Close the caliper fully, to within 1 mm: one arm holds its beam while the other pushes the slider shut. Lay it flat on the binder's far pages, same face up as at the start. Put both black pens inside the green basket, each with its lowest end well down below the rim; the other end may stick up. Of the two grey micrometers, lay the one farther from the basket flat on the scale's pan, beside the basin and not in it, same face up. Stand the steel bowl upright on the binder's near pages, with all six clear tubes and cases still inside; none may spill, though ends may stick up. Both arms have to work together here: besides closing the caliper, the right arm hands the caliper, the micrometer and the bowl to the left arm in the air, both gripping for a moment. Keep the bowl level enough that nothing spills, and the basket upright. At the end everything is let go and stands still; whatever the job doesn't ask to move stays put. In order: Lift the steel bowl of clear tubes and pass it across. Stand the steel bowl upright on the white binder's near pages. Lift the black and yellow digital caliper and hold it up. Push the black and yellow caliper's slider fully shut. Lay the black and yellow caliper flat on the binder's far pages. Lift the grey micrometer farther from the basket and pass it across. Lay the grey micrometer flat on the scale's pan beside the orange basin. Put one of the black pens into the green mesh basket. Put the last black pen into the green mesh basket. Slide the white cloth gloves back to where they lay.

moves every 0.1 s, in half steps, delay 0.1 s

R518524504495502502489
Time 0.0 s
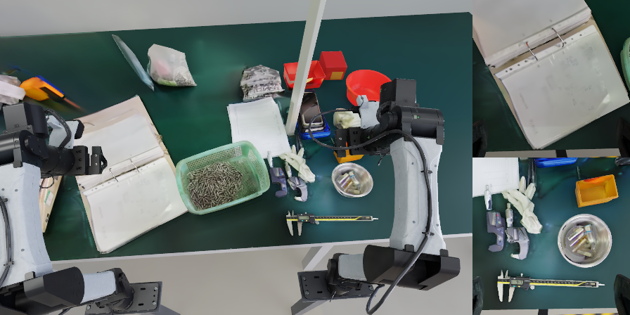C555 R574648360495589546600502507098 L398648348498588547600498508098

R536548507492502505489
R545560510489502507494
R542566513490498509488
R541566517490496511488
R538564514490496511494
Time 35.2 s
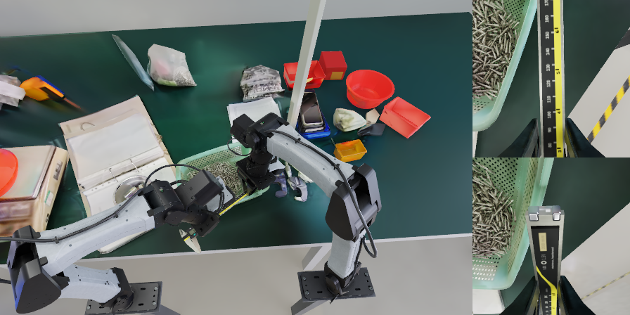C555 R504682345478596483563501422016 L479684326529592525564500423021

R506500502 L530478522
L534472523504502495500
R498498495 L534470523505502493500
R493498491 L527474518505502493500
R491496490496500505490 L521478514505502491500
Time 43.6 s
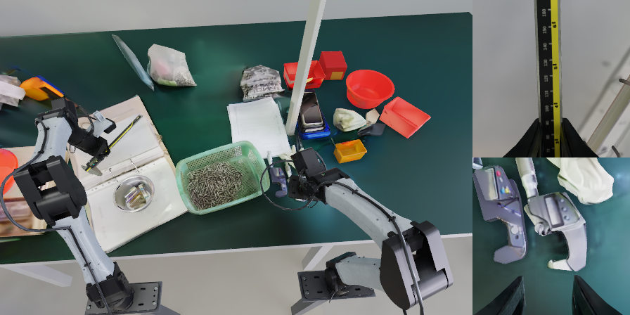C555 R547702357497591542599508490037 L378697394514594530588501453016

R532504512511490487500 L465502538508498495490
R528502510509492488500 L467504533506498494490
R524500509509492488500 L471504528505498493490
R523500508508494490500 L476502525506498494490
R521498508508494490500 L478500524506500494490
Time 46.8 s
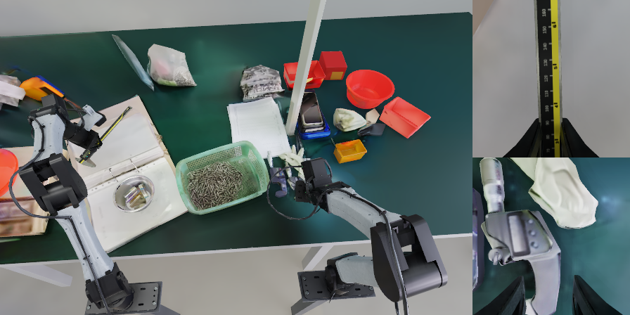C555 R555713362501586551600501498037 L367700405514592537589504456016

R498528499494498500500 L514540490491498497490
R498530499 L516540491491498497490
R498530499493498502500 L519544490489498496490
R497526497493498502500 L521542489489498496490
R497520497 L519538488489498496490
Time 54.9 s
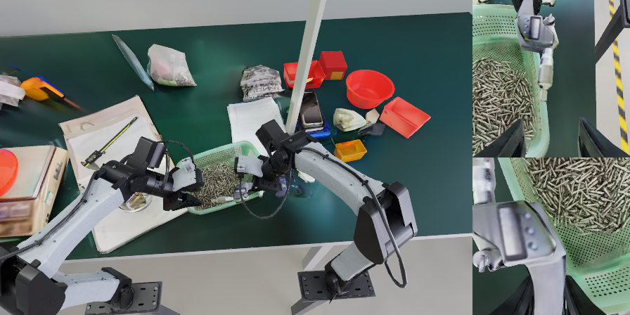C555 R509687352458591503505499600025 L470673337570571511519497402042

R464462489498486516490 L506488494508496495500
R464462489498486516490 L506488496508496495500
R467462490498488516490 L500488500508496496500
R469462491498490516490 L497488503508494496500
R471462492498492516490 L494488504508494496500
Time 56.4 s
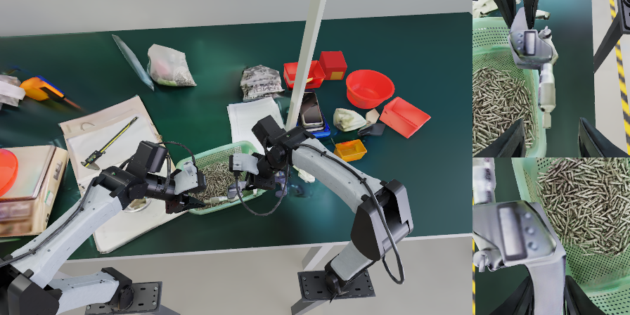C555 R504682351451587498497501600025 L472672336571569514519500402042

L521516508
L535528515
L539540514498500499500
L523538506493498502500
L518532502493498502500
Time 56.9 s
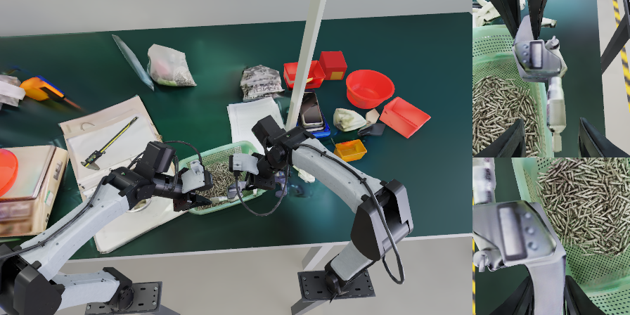C555 R504682351451587498497501600025 L477674338572567515518503402042

L520526503
L523530500
L520530499495498502500
L511524500
L509522499
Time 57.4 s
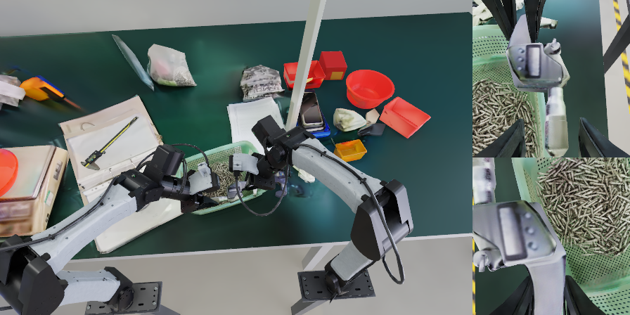C555 R504682351451587498497501600025 L481678339573567516519502402042

L511522500
L515524501
L515526501
L511524500
L507518498
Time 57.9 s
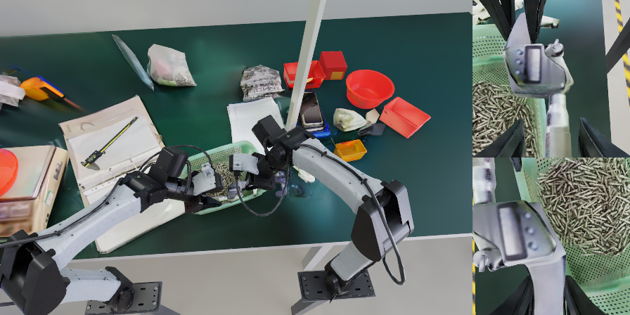C555 R504682350451587498497500600025 L483680340572567516520502402042

L505514498
L503512497
L503512499
L503512499
L503510499
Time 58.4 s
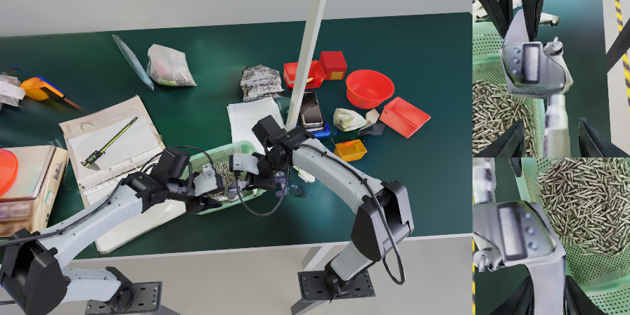C555 R504682351451587498497500600025 L483681340572568516520501402042

L503506499499502502460
L501502498499500502460
L501498503500500500483
L499498502500500500482
L499498502502500501482
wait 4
R499502497500500500514
R500502500500500500513
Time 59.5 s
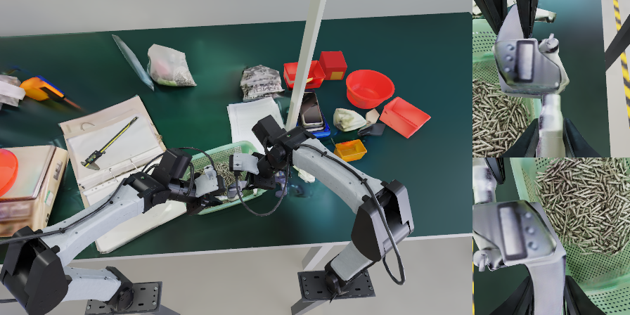C555 R504682351452587499497500600025 L484682339572568514519500402018

R501502498500500500511
R501508503 L503490497
R502512505 L506486496500504494490
R502512505 L506486494500504494490
R503502503 L506488494500504494490
R503492503 L506488496500504494490
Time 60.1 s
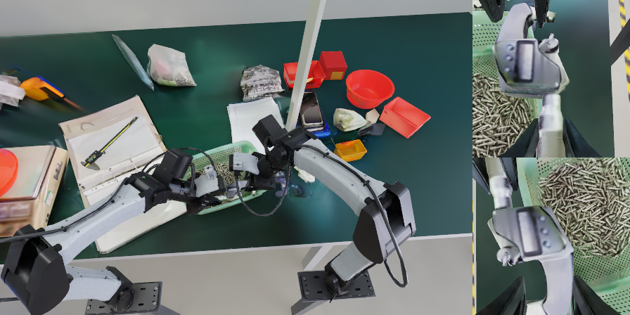C555 R503680350450586499497499600036 L483684340570570516521501402018

R502474505 L504488495
R501454509 L503490497
R501446520503506499500 L472490511501486498490
R508450526503512499500 L442490524503472499490
R508466526501512498500 L442494524503470499490
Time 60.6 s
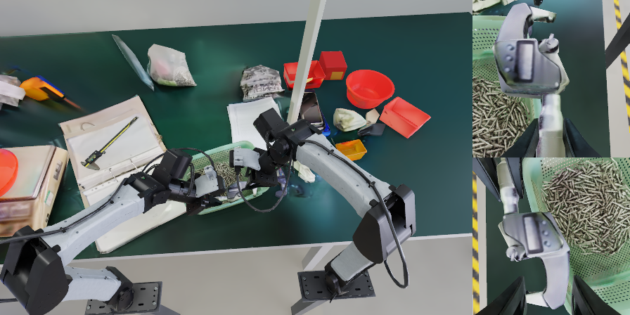C555 R504673349450587498497500600036 L482682339571568515521500402018

R516490533499520497500 L429502532499462502490
R524510540497526497500 L421508537497456503490
R524514540497526497500 L428510535499460504490
R526520539497528497500 L423508536499456504490
R531526539495530496500 L418508538499454504490
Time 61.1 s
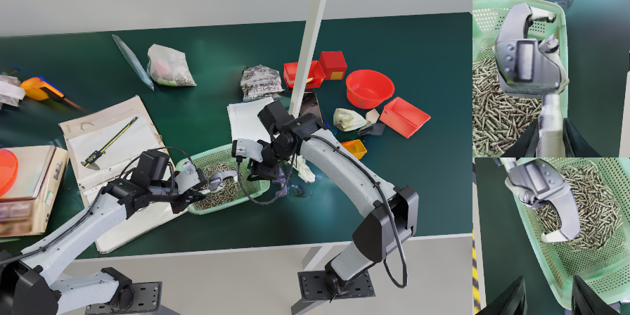C555 R505669353448586503506500600036 L470681343568567530540500408018

R531526532496526494500 L428508535499458504490
R533522533496528494500 L422508538499456504490
R534522536495530496500 L416510538499454504490
R533520533497528497500 L423510536499458504490
R535520532497528497500 L419508536501456504490
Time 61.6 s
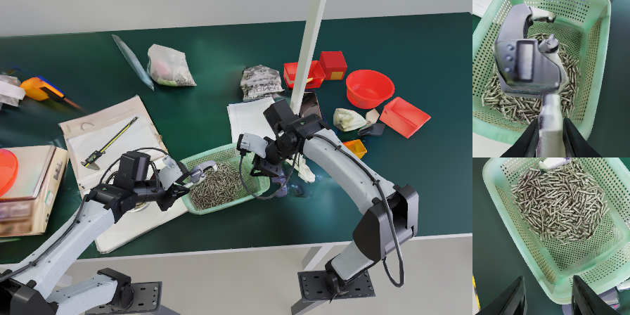C555 R509672359449586509520501598036 L457680349559567545561499421018

R536520534497530497500 L414506537499454504490
R534516529497528497500 L422508533499458504490
R536514530497528497500 L417508534498456506490
R537516533497530497500 L411508534498454506490
R534514529499528497500 L421508531498458506490
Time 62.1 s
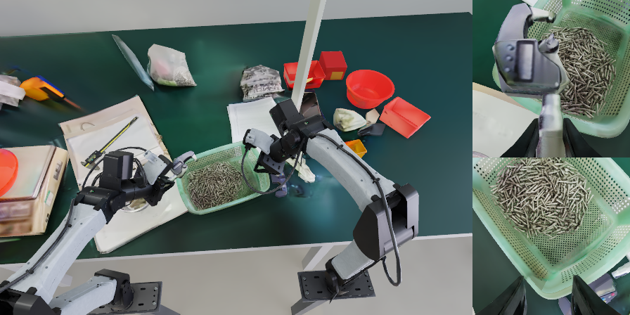C555 R512674364450586515533503594036 L444680354548567557577499436018

R536516530497530497500 L414508531501456504490
R537516533497532497500 L409506533501452504490
R536514530499528496500 L417506529499456504490
R538518531498528495500 L413506530499454504490
R539518533497530497500 L405506534499452504490
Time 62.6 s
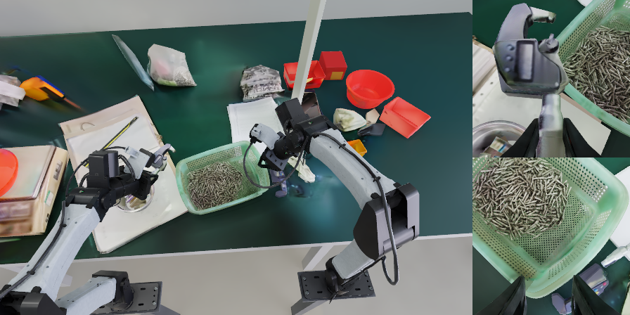C555 R516676368453586521546504589036 L431680359534567566590499455018

R535518532497528497500 L414506531498456506490
R538522531495530496500 L412508532496454505490
R539526533495532496500 L404504535498450506490
R536526530495528496500 L411498534501454504490
R538528531495530496500 L406494536500452506490
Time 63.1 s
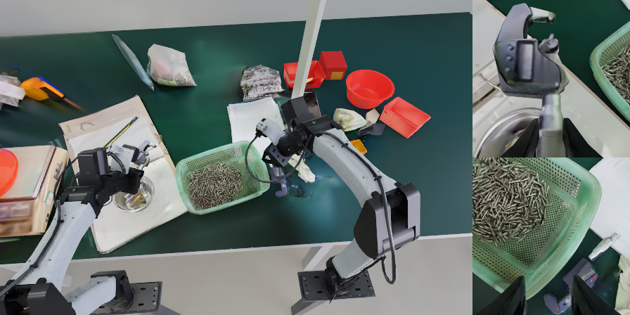C555 R519676373455585527557504582036 L420681363520568571597498474018

R538530535493532495500 L400488540502450505490
R538530531493528495500 L409484539502454505490
R539534533493530495500 L402474541506452506490
R540534536493532495500 L395470543506448506490
R538536531491528495500 L403472539505452508490
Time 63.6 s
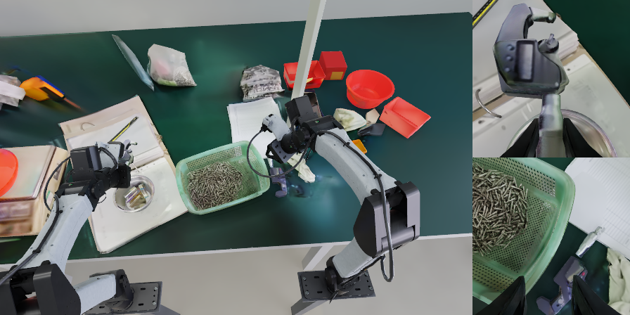C555 R524677378458584534569505572036 L406683368503570572600496499018

R540538531491530495500 L399474538505450508490
R540536536493532495500 L393474538505446508490
R538532531493530495500 L402474535505452508490
R542536532491532495500 L394474534505448508490
R543536535493534495500 L388474534504446508490
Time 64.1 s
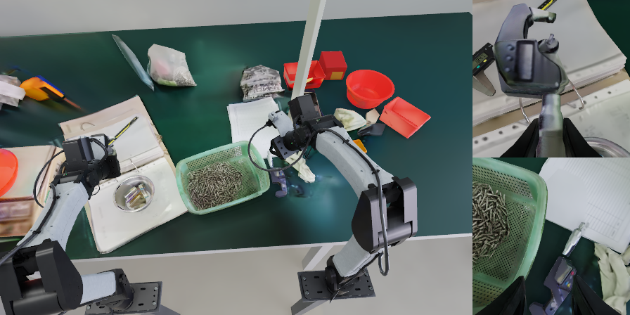C555 R527680383462585538578507562036 L393683373487570570598497521018

R540534531493530495500 L397472531505450510490
R542532532493530495500 L394472529505448510490
R545534535493532495500 L389472530505444510490
R541530534495530496500 L397474526505450510490
R542528537495530496500 L390476522503446510490
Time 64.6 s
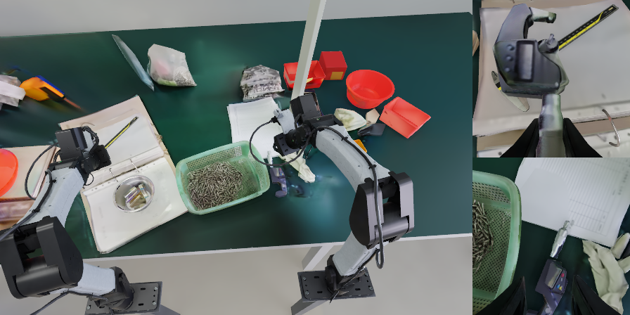C555 R531683388467585541586509550036 L380682379472571565590497543018

R543526539495532496500 L386476522503444510490
R540524536495530496500 L395476519503448510490
R541518540499532496500 L393480514502446511490
R541510547501534496500 L388480515500442511490
R540508542501530496500 L396480511500448511490
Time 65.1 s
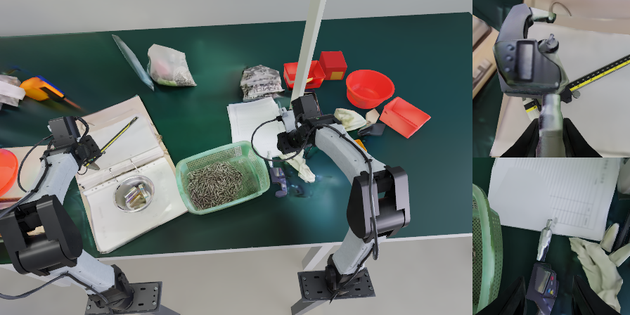C555 R535687391473587542592511537036 L367682385458571557578496562018

R545512546501532496500 L390480509500444511490
R547514551501534496500 L384480509500442513490
R544512548501530496500 L395480509502448513490
R551520553501528496500 L392484505502446513490
R560526558501528496500 L387486506500442513490
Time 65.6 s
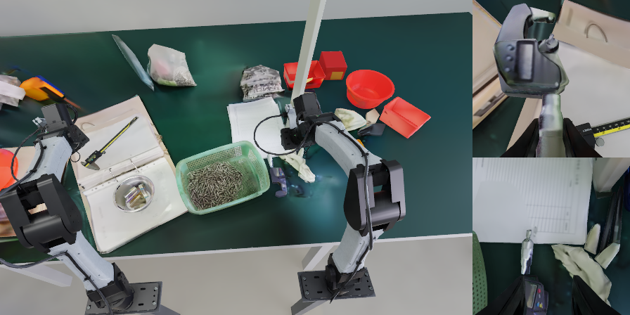C555 R540690397479587544597511523036 L353682391447572545562496579018

R556524552501526496500 L396484505501446515490
R555530548501522496505 L396488500499446515490
R551528546501518496505 L400488495499446515490
R553528547501516496500 L398484499500448517490
R542522537501512496500 L417486489500456517490
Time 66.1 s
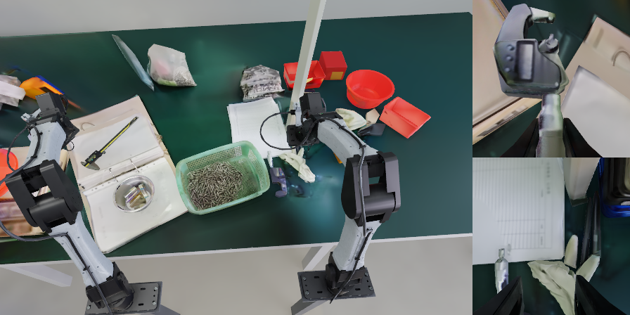C555 R547695404484587546598512513040 L340683396439573532543496590018

R537516533501508496500 L424486485498460516490
R533514531504506495500 L429484485496462516490
R535516532504506495500 L428484487498464518490
R535518527502506494500 L431488484498466518490
R532518524499504496500 L437490479496468518490
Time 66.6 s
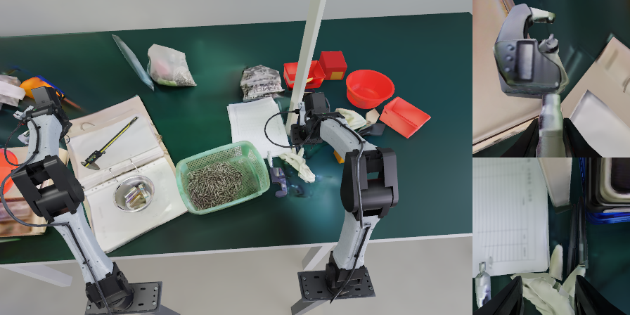C555 R551698407485587547599512510040 L333683399436573524530495595018

R529516525 L440490478494470517490
R527512527 L440490478494470517490
R527512525 L440490478494470517490
R525510524 L442490477495472519490
R522508521 L449488475495476519490
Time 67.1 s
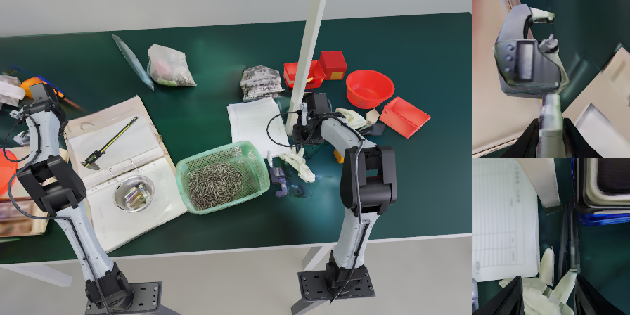C555 R553701409486588546599511508040 L329684400435573519523496597018

R518504519 L455488471493478519490
R515504518 L459486472493480519490
R515502518 L460488470491480518490
R515504518 L460490470492480516490
R514504514 L463492472492482516490
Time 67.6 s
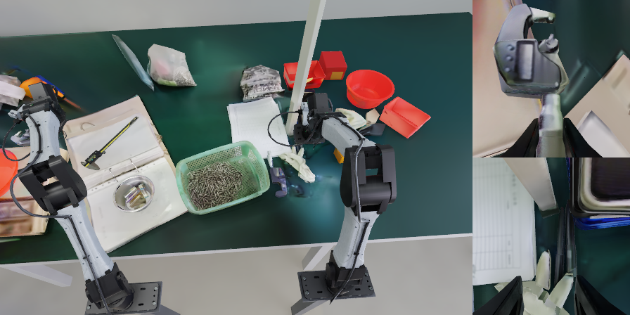C555 R554701410486588546599511509040 L327683400433572517520495598018

R510502508 L471492475493486514490
R505500504 L483490483494490511490
R503498503 L491492490497494509490
L496494494498496506490
hold
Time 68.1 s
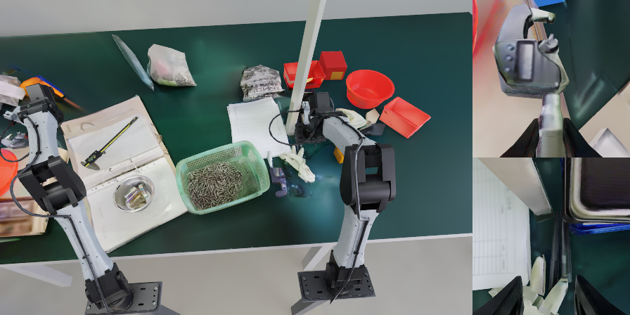C555 R555701411487587547599510509040 L323682397428569510514499599018

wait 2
L504502501
L504502501
L504502501
L504502501
L504502501
L504502501
L504502501
R511524506507500498492 L504502501
R522546515513498498492 L504502501
